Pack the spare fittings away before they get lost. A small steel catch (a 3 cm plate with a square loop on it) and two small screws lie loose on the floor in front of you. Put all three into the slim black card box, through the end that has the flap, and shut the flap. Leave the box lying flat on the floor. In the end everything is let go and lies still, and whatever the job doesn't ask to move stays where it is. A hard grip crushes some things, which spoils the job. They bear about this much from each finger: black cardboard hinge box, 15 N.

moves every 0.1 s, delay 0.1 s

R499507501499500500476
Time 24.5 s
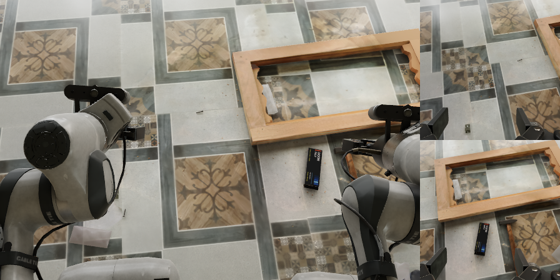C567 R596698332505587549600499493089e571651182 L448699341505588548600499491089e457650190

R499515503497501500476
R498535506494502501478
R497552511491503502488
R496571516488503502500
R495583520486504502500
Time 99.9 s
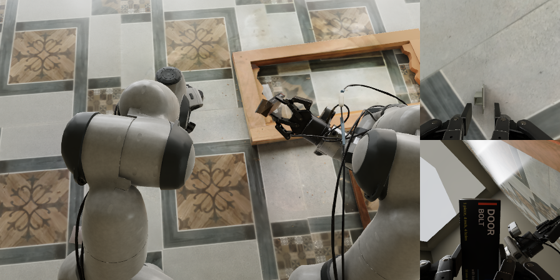C567 R550745384417497556461574446049e589640295 L475794382500600500589500455034e468641305

L500498498
L500498498
L500498498
L500499498
L500498498
L500498498
L500499498
L500499498
L500499498
L500499498499500500466
L500499498499500500466
L500499498499500500469
L500499497499500500479
L500499498499500500488
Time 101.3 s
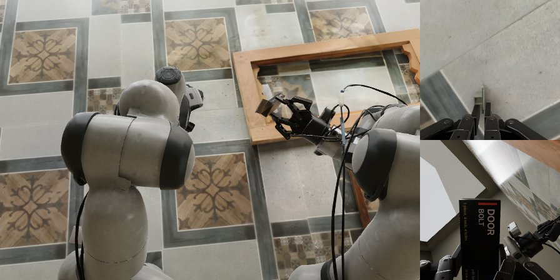C567 R550745384417497556461574446049e589640295 L475794382500600500589500455007e468641304

hold
hold
hold
hold
hold
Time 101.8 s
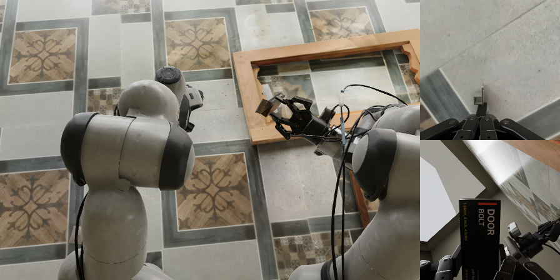C567 R550745384417497556461574446049e589640295 L475793382500600499589500455002e468640304

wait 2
L500494500
L500487500
R500500500502500499500 L503470499
R500500500505500497500 L505455497
R500500500508501495500 L518442490501502501498
R500500500509500494500 L529434483501503501498
R500500500510500493500 L542435474501504502498
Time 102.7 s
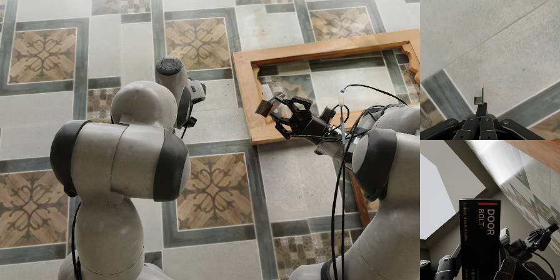C567 R550745384417497556462577449049e589640295 L479781381502600499589498454002e467635297

R500500500511500492500 L550439469501504502498
R500500500511500492500 L554444467501504502498
R500501500511500492500 L555448467501504502498
R500501500511500492500 L554450468501504503498
R500502500511500491500 L553450470502504503498
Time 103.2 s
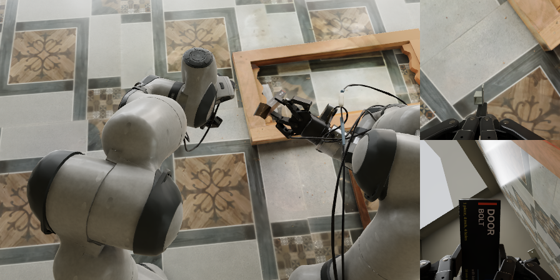C567 R550745385417497556469586459049e589640295 L500759370503600498585497448002e465626278

R500501500510500492500 L553450472502504503498
R500501500510500492500 L553450473502504503498
R500502500507500494500 L550454479502503503498
R501502500504500495500 L548457486502503503498
R501502500502500497500 L544472504502502503498
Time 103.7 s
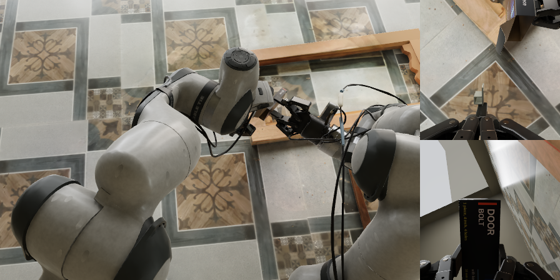C567 R550745385417497556475591468049e589640295 L521740356503600498581497441002e463623266

R501502500502500497500 L543486520502501503498
R501502500501500497500 L532499529501499503498
L524509533501499503498
L515513529501498504498
L509512523501498504498
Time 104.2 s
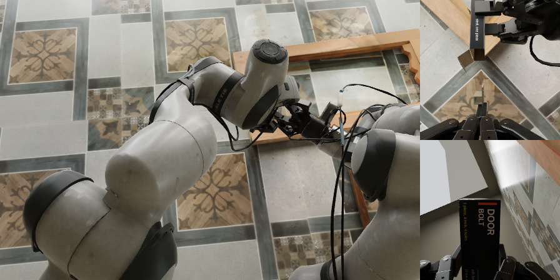C567 R550745385417498556477592469049e589640295 L534734357503600499579497439002e465623267

L506508518501498503498
L505505515501498503498
L504503513502498503498
L503503513502498503498
L504503510
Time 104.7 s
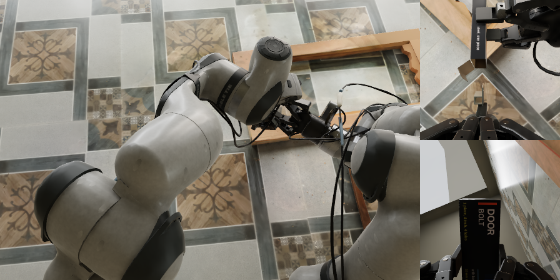C567 R550745385417499556478593469049e588640295 L535735360501600499580499440001e468624271

L503504507
L502503504
L501501501
hold
L499498499
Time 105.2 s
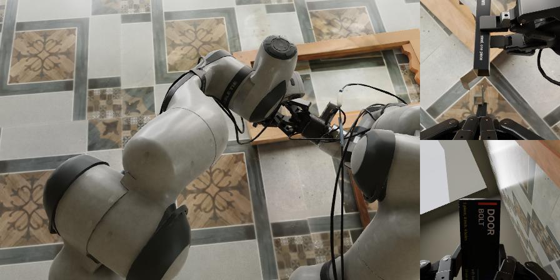C567 R550745385417499556478593469049e588640295 L536737362500600500580500441001e470625273

L499498498
L499498498
L499499498
L499499498
L499499498
L498499498
L498499498
L498499498
L498499498
L498500499
L499500499
L499501499
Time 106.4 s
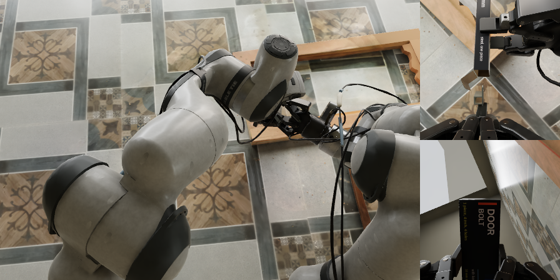C567 R550745385417499556478593469049e588640295 L536736362500600500580500440001e469625273

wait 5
L501501502
L502502504
L503503506500501499498
L504504507
L505505509
L507506511
L508507513
L510508515
L511508515
L512507514
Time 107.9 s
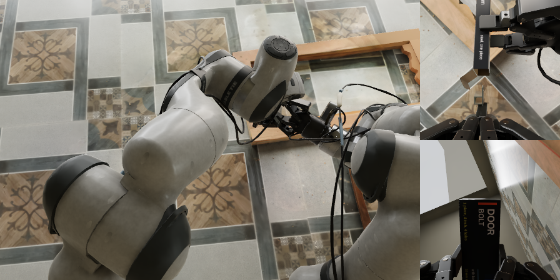C567 R550745385417499556478593469049e588640295 L536737362499600500580500440001e470625273

L512506513
L512505512
L512504511
L512504510
L511504509
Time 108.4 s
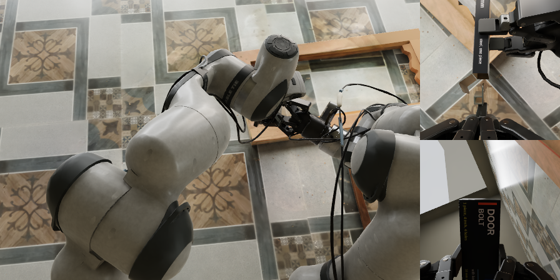C567 R550745385417499556478593469049e588640295 L537737363500600500580500440001e470626274

L510504509
L510504510
L510504510
L509505509
L507504506
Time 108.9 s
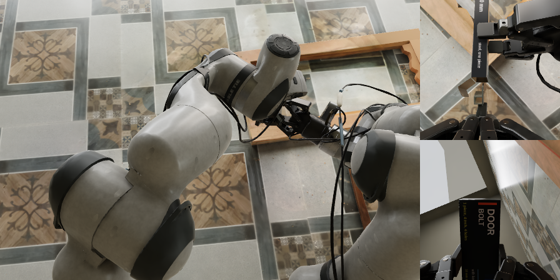C567 R550745385417499556478593469049e589640295 L538738364500600500580500440001e471626275

L504503503
hold
hold
L499498499
L499498498
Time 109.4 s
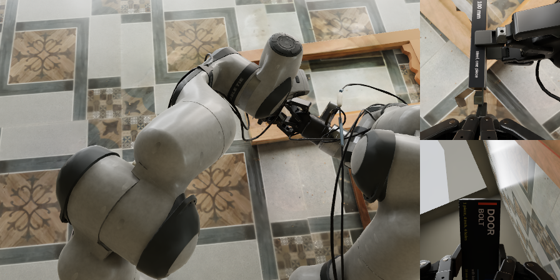C567 R550745385417499556478593469049e589640295 L540739365500600500580500440001e472627277

L498498498
L498498498
L498498498
L498498498
L498498498
L498498498
L498499498
L498499498
L498500497
L498501497
L498501497
L498501498
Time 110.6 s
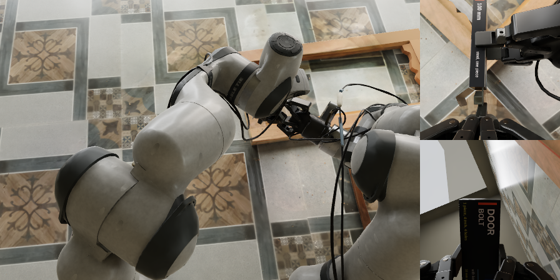C567 R550745385417499556478593469049e589640295 L540738365500600500580500440001e472627277

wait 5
L502500500
L503501500
L504501501
L505502502
L506503503
L507504504
L508505506
L508506508
L509507510
L510508512
L510507512
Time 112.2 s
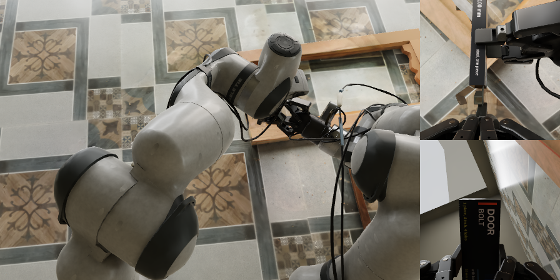C567 R550745385417499556478593469049e589640295 L540739365500600500580500440001e472627277

L510506512
L509505511
L509505511
L507504509
L506504506
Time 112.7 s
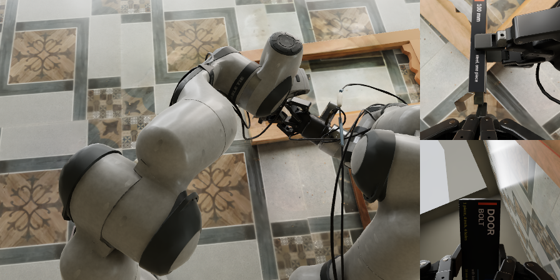C567 R550745385417499556478593469049e589640295 L541740367501600500580499440001e473628278

L503502504
L502500501
hold
L500498498
L499499498
